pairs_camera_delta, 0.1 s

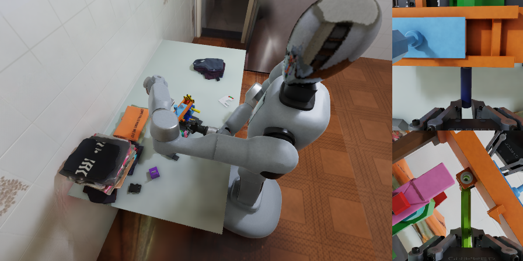R -107 -58 1155, -93 -34 12, 26 -86 -43, 13. L -216 -77 1117, -10 43 90, -48 77 -42, 13. Camera 1041, 0 -57 -82

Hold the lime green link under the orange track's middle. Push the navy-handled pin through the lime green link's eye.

R: position x=+0 y=+0 z=+0 rotation rx=+0.0 ry=+0.0 rz=+0.0 grip=-13 | L: position x=+4 y=+1 z=-2 rotation rx=+0.0 ry=+0.0 rz=+0.1 grip=-13
